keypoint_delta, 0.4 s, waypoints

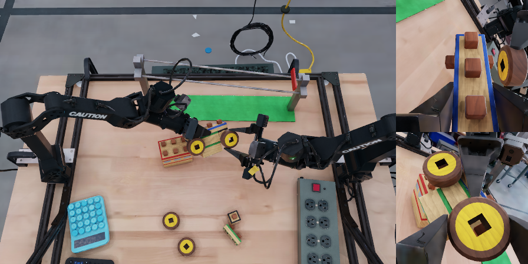R 81 855 359, -89 24 39, 24 -49 84, 51. L 8 873 393, 88 47 -10, 34 -75 -57, 31. Camera 1023, -1 91 41, 100 1 0

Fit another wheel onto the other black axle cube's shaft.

R497503506510478537492517469 L500500500489524518511476482
